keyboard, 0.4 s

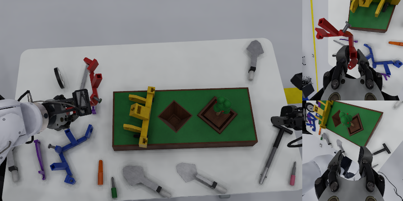R 351 778 281, -57 76 31, 80 44 40, 45. L -218 823 325, 45 77 45, 19 41 -89, 20. Camera 1019, 0 92 39, 100 0 0

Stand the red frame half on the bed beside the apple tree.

L> d45 r10 s12 i1 e8 l1 x20
